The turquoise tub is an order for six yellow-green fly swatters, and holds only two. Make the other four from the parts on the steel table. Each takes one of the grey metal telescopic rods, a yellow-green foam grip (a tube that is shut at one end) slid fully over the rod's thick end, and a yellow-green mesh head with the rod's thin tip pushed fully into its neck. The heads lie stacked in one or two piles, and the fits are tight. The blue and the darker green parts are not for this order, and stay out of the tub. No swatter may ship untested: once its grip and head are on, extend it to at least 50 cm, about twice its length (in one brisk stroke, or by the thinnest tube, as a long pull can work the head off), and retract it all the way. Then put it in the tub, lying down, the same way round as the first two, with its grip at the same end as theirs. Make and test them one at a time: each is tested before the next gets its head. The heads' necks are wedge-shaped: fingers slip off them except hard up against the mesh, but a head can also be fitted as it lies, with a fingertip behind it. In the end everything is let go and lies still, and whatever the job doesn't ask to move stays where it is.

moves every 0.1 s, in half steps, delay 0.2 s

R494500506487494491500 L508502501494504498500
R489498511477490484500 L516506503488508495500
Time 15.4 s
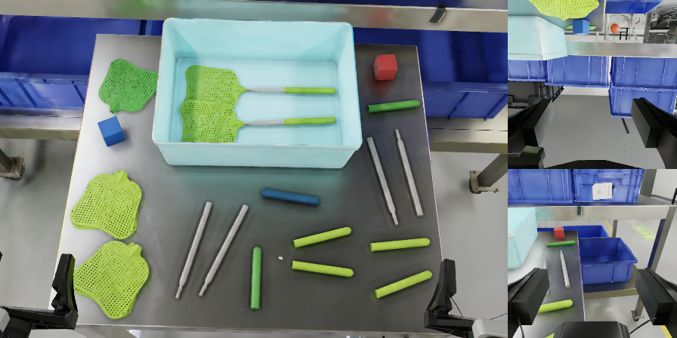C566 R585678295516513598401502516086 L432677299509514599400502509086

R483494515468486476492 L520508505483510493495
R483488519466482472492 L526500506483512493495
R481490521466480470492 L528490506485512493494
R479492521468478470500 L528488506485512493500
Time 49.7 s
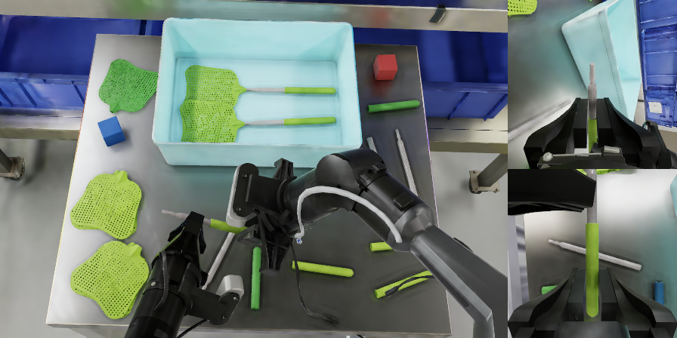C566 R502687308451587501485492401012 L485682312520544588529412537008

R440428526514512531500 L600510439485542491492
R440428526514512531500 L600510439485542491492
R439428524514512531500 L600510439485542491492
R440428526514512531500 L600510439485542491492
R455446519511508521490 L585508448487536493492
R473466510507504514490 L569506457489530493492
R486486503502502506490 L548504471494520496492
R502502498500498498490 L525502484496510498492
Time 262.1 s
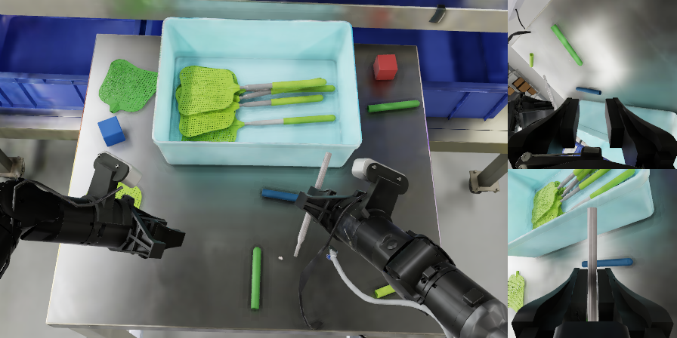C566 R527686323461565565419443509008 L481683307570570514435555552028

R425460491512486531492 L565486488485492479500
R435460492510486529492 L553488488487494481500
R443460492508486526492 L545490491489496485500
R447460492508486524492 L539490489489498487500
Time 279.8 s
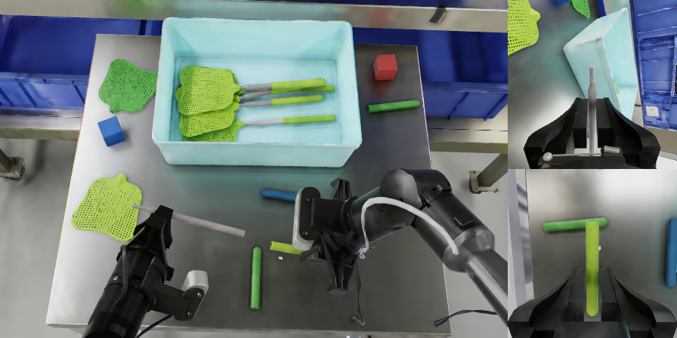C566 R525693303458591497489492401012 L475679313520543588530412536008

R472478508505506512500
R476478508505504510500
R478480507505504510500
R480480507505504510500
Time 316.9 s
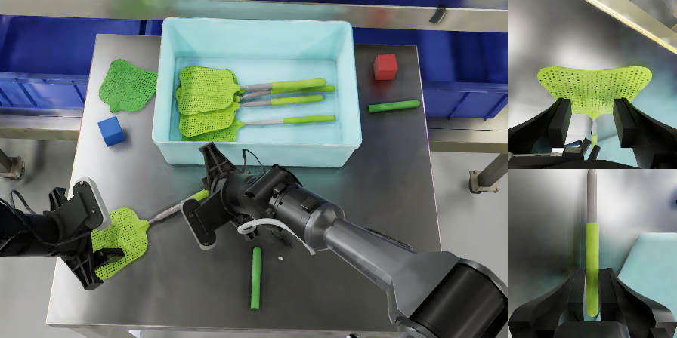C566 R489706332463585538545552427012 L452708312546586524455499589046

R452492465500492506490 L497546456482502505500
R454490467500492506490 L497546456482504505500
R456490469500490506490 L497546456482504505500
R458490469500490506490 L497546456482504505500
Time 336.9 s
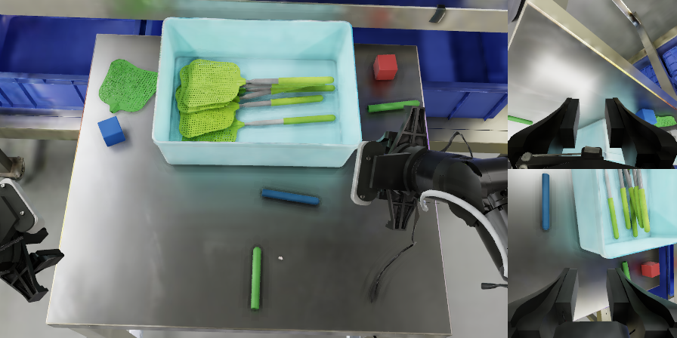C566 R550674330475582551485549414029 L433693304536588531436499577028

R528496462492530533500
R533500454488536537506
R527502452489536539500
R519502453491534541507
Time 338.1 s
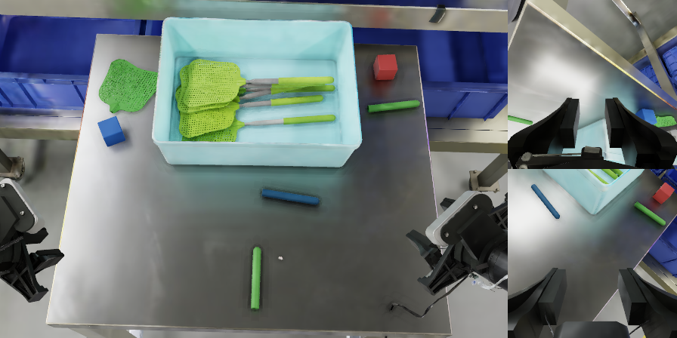C566 R566676309470573561423520439051 L433693304536588531436499577028

R483498485498520536500
R479498491498514530500
R479498491498514532500
R481496491500518536500
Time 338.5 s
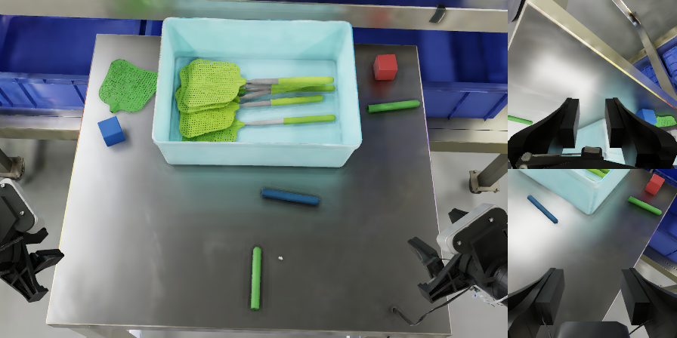C566 R567676306470569565416513448055 L433693304536588531436499577028

R483496489501520538500
R480494495500514532500
R478494501500506526500
R476494506499500520500
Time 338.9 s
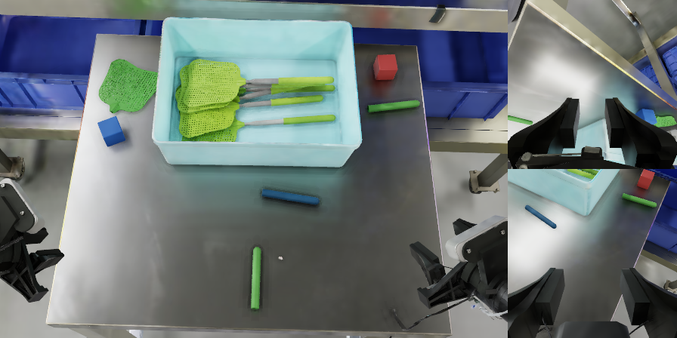C566 R568676304471566569410506456055 L433693304536588531436499577028

R476494506499498520500
R476494506499498518500
R476494506499498518500
R480496505499498514500
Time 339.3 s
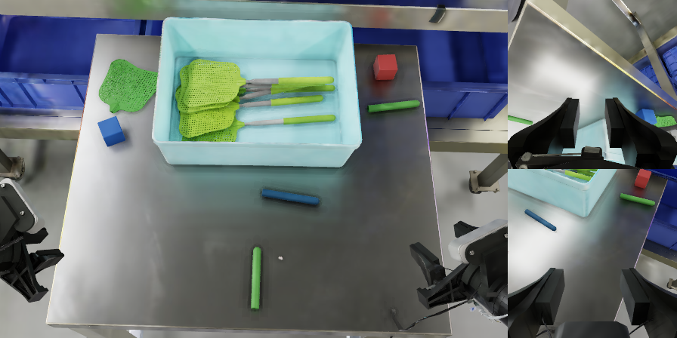C566 R568676304470565570409504458055 L433693304536588531436499577028

R486498503499498510500
R490498501498498506500
R494502500
hold
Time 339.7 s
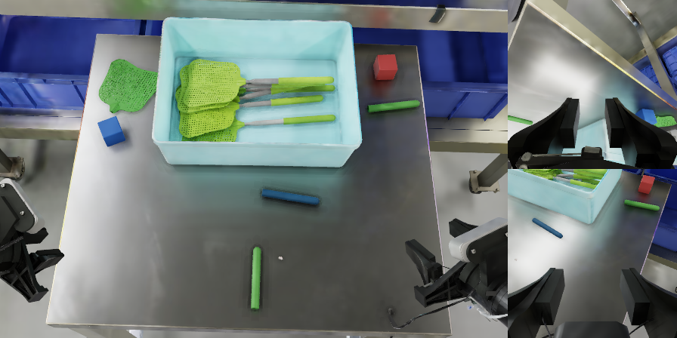C566 R566674304466562571409499458055 L433693304536588531436499577028

hold
hold
hold
hold
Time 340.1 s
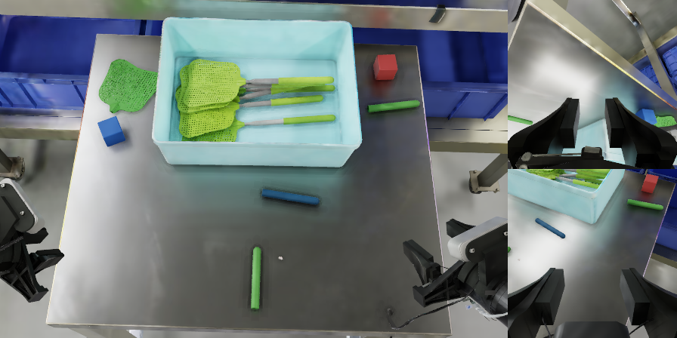C566 R565675304466563570410498457055 L433693304536588531436499577028

hold
hold
hold
hold
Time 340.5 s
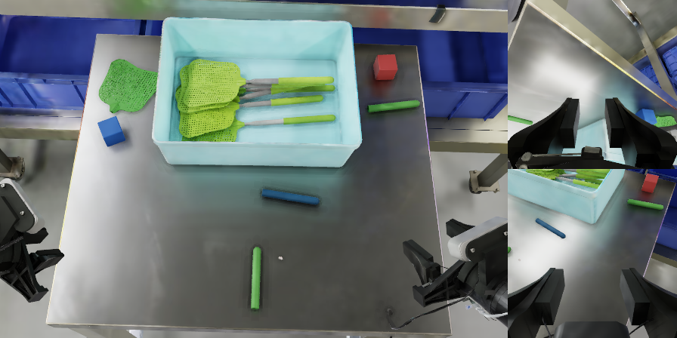C566 R565675304466563570410498457055 L433693304536588531436499577028

hold
hold
hold
hold
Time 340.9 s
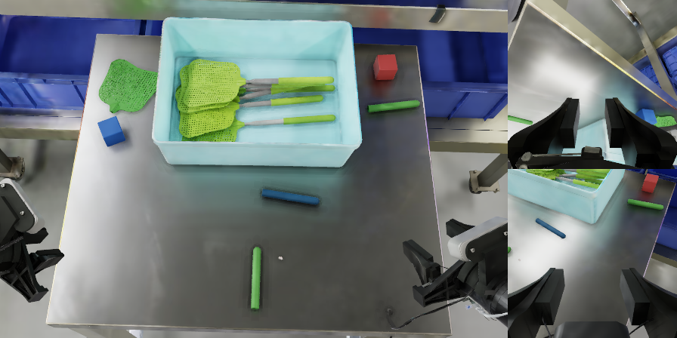C566 R565675304465563570410498457055 L433693304536588531436499577028

hold
hold
hold
hold
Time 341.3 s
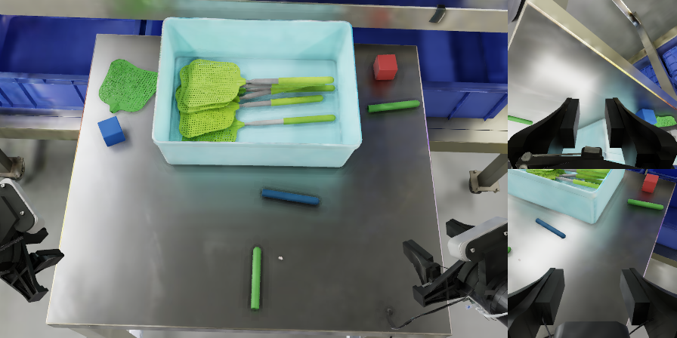C566 R565675304465563570410498457055 L433693304536588531436499577028

done
